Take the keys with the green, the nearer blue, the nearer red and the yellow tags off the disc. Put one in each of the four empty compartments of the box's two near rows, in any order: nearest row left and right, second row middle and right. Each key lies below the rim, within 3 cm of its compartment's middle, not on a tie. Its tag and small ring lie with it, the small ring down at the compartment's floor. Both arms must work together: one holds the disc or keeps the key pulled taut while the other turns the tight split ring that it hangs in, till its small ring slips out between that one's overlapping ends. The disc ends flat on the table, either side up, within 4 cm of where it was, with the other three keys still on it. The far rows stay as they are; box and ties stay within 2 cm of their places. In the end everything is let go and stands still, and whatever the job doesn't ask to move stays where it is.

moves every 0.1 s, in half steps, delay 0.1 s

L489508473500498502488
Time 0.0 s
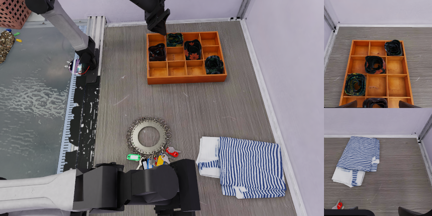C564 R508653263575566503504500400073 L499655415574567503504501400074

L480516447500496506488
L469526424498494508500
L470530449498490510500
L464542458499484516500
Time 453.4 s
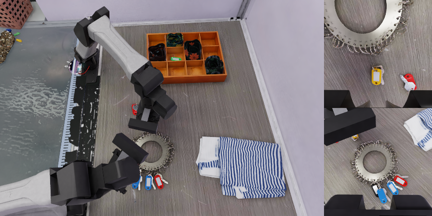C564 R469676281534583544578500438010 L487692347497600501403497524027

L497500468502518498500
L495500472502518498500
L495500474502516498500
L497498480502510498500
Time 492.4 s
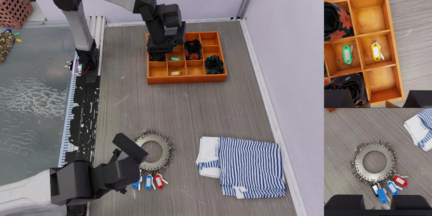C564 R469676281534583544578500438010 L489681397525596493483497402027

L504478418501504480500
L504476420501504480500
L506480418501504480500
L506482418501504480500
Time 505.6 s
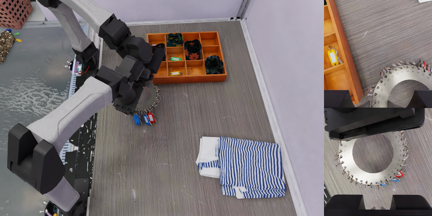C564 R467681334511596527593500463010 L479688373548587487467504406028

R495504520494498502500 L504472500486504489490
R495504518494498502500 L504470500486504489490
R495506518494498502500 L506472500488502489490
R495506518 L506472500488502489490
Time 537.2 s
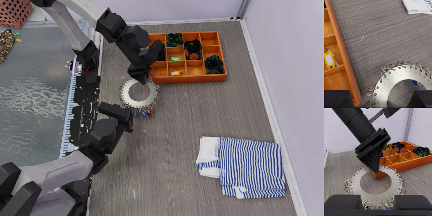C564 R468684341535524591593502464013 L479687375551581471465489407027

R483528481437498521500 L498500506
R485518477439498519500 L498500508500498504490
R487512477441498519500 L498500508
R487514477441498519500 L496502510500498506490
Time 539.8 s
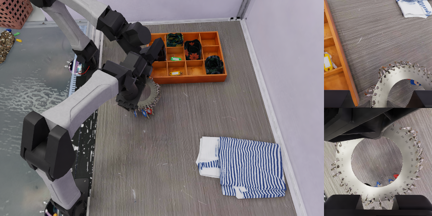C564 R467685340508597524593501463013 L479685374550580467464485408027

R500494504 L492512510506498506490
R498496502 L494510510504498504490
R498496502 L496508508
R500496504 L498506506
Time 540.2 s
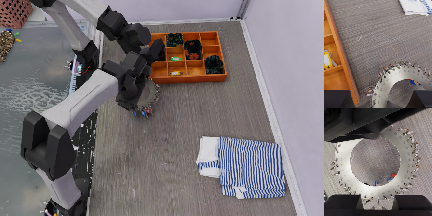C564 R467685340508597524593501463013 L479686374549581468464485408027

R500496504 L500506506
R500496504 L500506506
R500496504 L500506506
R500496504 L500506506
R500496502 L500506506
L500506506
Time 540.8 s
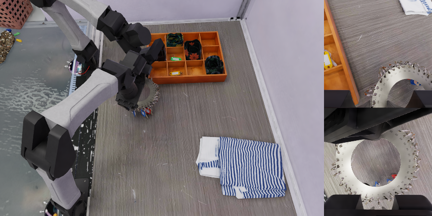C564 R467685341508597524593501464013 L479686374549581468464485408027

L500506506
L500504506
L498504504
L498504502
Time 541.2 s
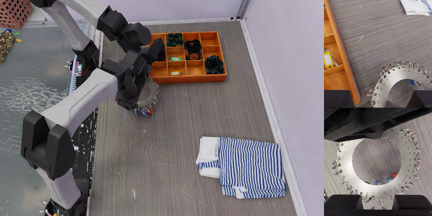C564 R467685341508597524594500465013 L479686375549581468465485408027

L496504502
L496504502
R502504502 L496504502
R502508504 L496504502
R504510508 L496504502
R506512510 L496504502
R505512512 L496504502
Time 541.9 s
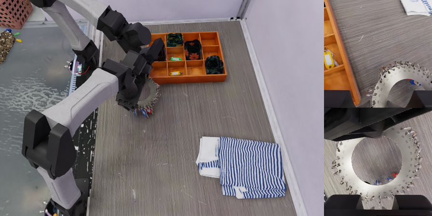C564 R467686341508597523594500465013 L479686375549581469465486407027

R507510512 L496504502
R507506512 L496504502
R505504512506500496500
R506502510
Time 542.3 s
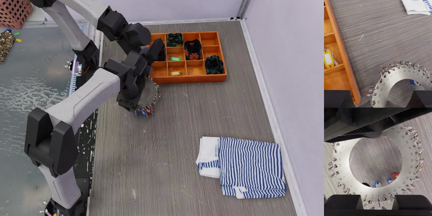C564 R467687341508597522594501465013 L479687375549581469465486407027

R506502508
R504502506
R502502504
R502502504
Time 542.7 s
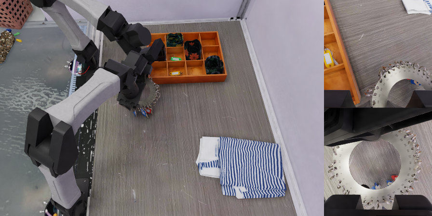C564 R467687342508597523594500465013 L478687375549582469465486407027

R502502504
R502502504
R502502504
R502502504
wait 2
R498504498
R496502496
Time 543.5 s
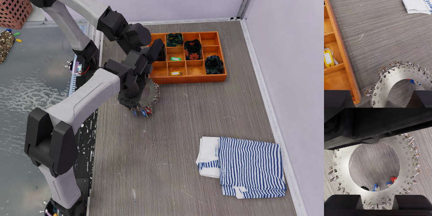C564 R468687343509597524594500465013 L478687375549582469465486407027

R498500496
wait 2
R498498498
R498498498
R498498498
R498498496
R498498498
R498498498
R498496498
R498496498
R498496498500500500486
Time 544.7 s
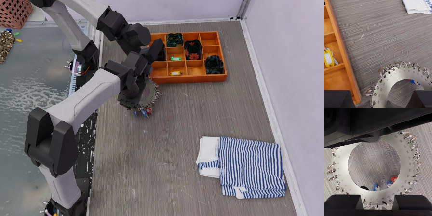C564 R468688342509597524594500465013 L478687375549582469465486407027

R498496498500500500486
R500494500 L498502500502500502490
R500492502502500500500 L496506502
R504486510512500495500 L494508504504500504490
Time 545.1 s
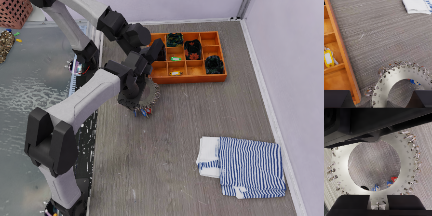C564 R468688342509597524594500465001 L478687375549582469465486407027

R507482518522500491499 L492510506506500504490
R507476522535500488499 L490514508506502506490
R509466526543500484499 L490514506506502506490
R511462527549500482499 L490514506506502506490
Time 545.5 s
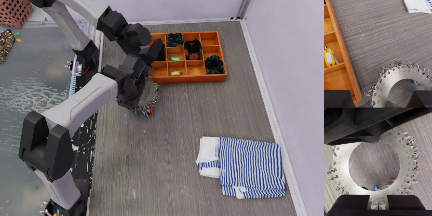C564 R468689343512594531594499465001 L478687376549582470465486407027

R511460531553500480499 L490514506506502506490
R510464533555498481499 L492512506506500506490
R514464533557500481499 L494512504504500504490
R517464531557500481499 L496510504
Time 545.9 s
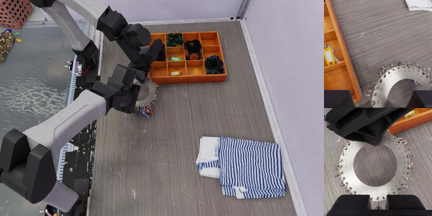C564 R466687342519585549594498466001 L477687376548583470465487407027

R519460531557500481499 L496510502
R519458531557500481499 L496510502
R519454531557500481499 L496510502
R517452531557500481499 L496510502
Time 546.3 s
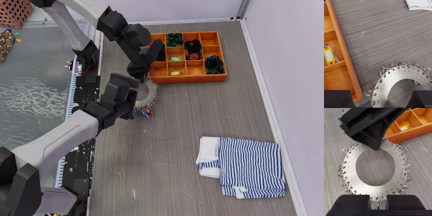C564 R467688342525572565594498466001 L477687376548583470465487407027

R517448531559500481499 L496510502
R517446529561500481499 L496508502
R517442527561498479499 L498508502
R517438527561498479499 L498508502
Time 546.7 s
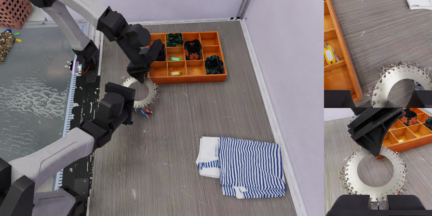C564 R466689343530555578594498466001 L477688376547583471465487407027

R515434525561500477499 L498506502
R515430525563500477499 L498506502
R515424523565500475499 L498506502
R513432519563500477499 L500504500
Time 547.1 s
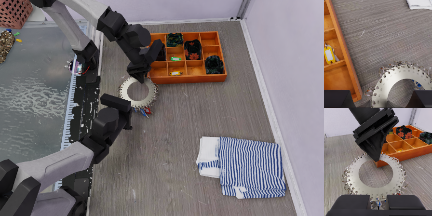C564 R466689343533536587594498465001 L477688376547583471465487407027

R513440517559500477499 L504502500500500500490
R511450513551500480499 L506500498
R510458510543498486499 L506498498
R508462508535498490499 L506498494498500498490
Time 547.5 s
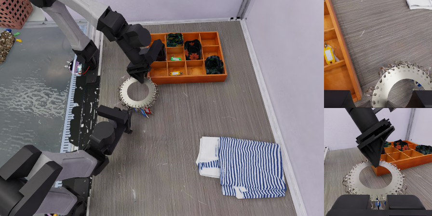C564 R466690343535519592594498465001 L477688376547583471465487407027

R508468506528498491499 L506496494
R506470506524500493499 L506496494
R506476504516500497499 L508494494
R504482502512500499499 L510492492
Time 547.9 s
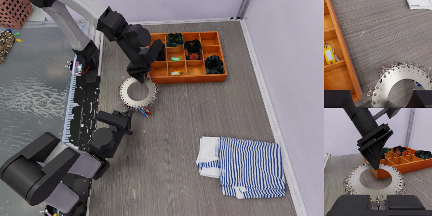C564 R466691343535508593594499465001 L477688376547583471465487407027

R504488502506500500499 L510492492496500496490
R504492502 L510490492
R504492502 L512490493
R504492502 L510490490
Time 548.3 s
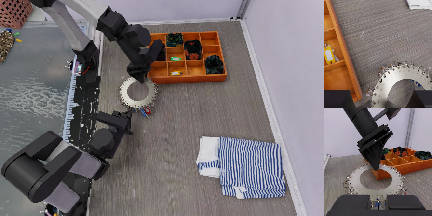C564 R466691343535507593594500465001 L477688376547583471465487407027

R504492502 L510490490
R504492500 L510492492
R504492502 L512490493
R504492502 L512490493
R504492502 L510490492
R504492502 L512490493
R504492502 L510492492
R504492502 L510492492
R504492500 L510490492
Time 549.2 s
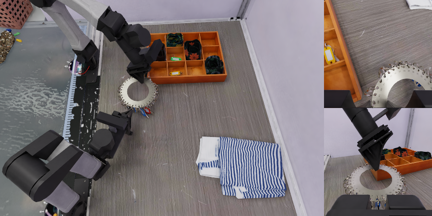C564 R466691343535507593594500465001 L477688376547583471465487407027

R502492502 L510490492
R502492502 L510492492
R502494502 L508492492
R502494502 L508492492
R502494502 L508492492
R502494502 L510492492
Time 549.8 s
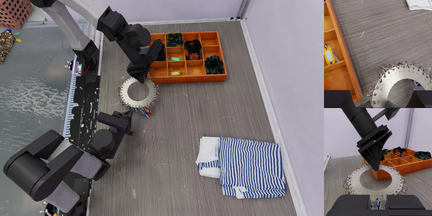C564 R467690343535507593594501465001 L477688376548583471465487407027

R502494502 L510492492
R502494502 L508492494
R500494502 L508492494
R500494502 L508492494
R500494502 L508492494
R500494502 L508494494
R500494502 L508492494
R500494502 L508492492
R498496500500500500514 L508492492
R498500496500500500512 L508492492
R495500488500500500511 L508492494
R491502480 L508492494
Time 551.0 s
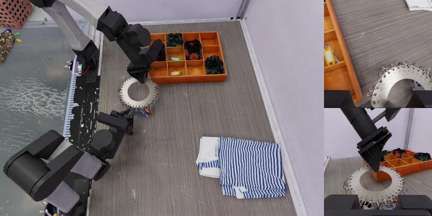C564 R467689343535505593594500465015 L478688376548583470465487407027

R491510478490500506500 L508492494
R493512482480500509500 L508492494
R495518486465500514500 L508494494
R495532486451500520500 L508494494494500498490
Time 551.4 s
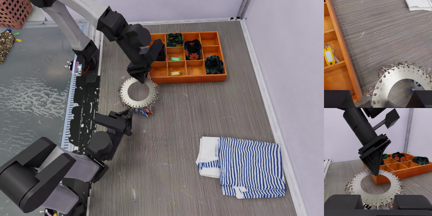C564 R467685341535503593594500465013 L478688376548583470465487407027

R495548484441500525500 L508494494494500500490
R489568475431500529500 L506496492492500500490
R483582469424500533500 L504496494492500502490
R480580467422500532500 L504496494492500502490
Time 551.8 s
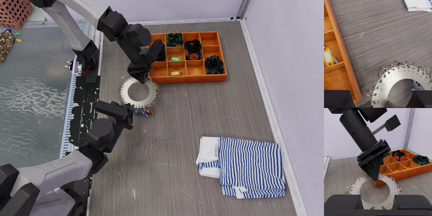C564 R468679343535517592594499465013 L478688376548582469465486408027

R480568465424500531500 L504498496492500502490
R478556465427500529500 L504498494492502502490
R476552463429500527500 L504498494492502502490
R476554463429500527500 L502500494492502502490
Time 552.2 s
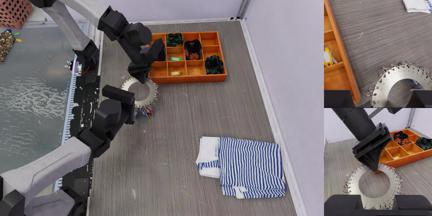C564 R469679344532542585594501465013 L478687375547582467465483408027

R476558459427500529500 L502500494492502502490
R476552457427500527500 L502500496492502502490
R476546457429500525500 L502500496492502502490
R474542457429498525500 L500502496494502502490
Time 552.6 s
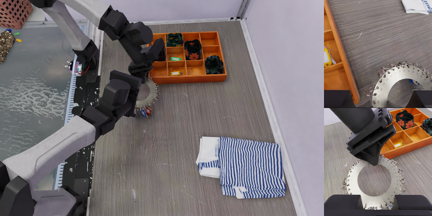C564 R469679345527564572593501464013 L478687375546581465465481408027

R474544455429498525500 L500502494
R474544455429498525500 L500502496
R474544451431498523500 L500502496
R474540451431496523500
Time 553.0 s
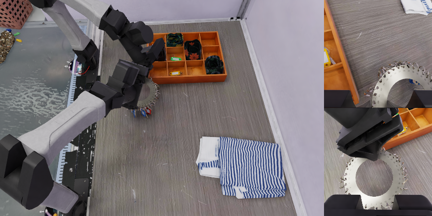C564 R470681346520582554593502464013 L478687375546581464465480409027

R474534449437496521500
R474528451443496517500
R472522449455496514500
R472516451466496508500
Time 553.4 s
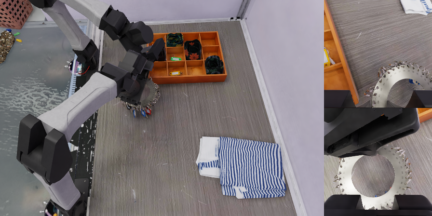C564 R470684346513593536593502463013 L478687375546581464465479409027

R476512457474496507500
R480510465480496505500
R483508471484496503500
R485508475484496503500
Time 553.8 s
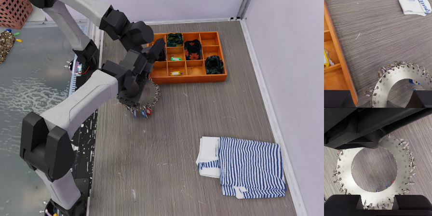C564 R468684343510595530593501463013 L479687375546581463464478409027

R485508475486496503500
R485508475486496503500
R487508477486496503500
R487508477486496503500
R487508477486496503500
R487508477486496503500
R487508477486496503500
R487508479486496501500
R491506486490496502500
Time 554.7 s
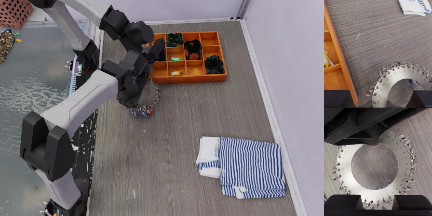C564 R467685342509596527593501463013 L479687375546581462464478409027

R494504492494496500500
R498502494
hold
hold
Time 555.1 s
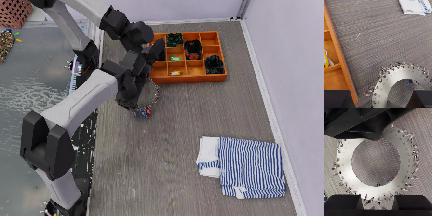C564 R467685341509596525594501465013 L478687375546581463464478409027

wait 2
R500504500
R500506502
R500508504
R502512506
R502512508
R504512508
R504508508
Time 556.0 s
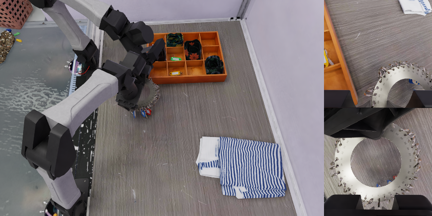C564 R467686341508597523594500465013 L478687375546581463464478409027

R504506508
R504504510
R504504508
R504504508
R504504508
R504504508
R504504508
R504504508
R504504508
R502504508
R502504504
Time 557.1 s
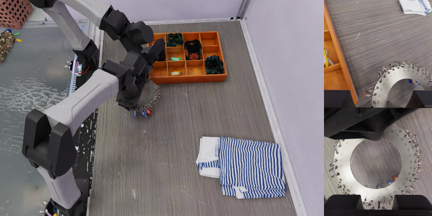C564 R467687341509597524594500465013 L478687375546581463464478409027

hold
hold
hold
R500502498500502502486
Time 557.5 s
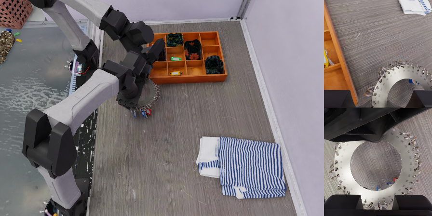C564 R467687342509597524594500465013 L478687375546581463464478409027

R498502498500502502486
R500500500 L498504504
R502498504502502500500 L496506504502500502490
R505492512512500495500 L494508506504500504490
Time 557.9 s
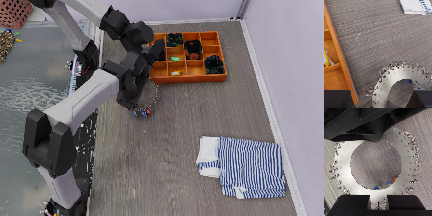C564 R467687342509597524594500465001 L478688375545581463465478409026

R509484520524500491500 L494506504
R511478525537500486499 L492508506506502504490
R513464527545500482499 L490510508506502504490
R513456527551500480499 L490508506506502504490
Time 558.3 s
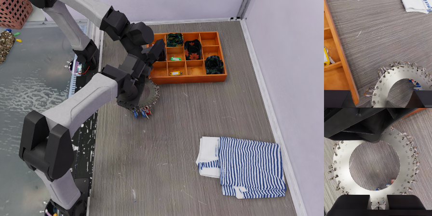C564 R467689343511595528594499465001 L478689375545582464465479409026

R513454529555500481499 L490508506504502504490
R512454533559498479499 L490508506504500504490
R514454533561498479499 L490508504504500504490
R518454533561500479499 L490506504504500504490
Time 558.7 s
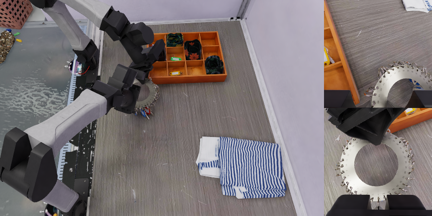C564 R466688342518587545594498466001 L478689376545582464464479409026

R518452533561500479499 L490506504
R518450533561498479499 L490506504
R517448531561498479499 L490506502
R515444529561498479499 L490504502
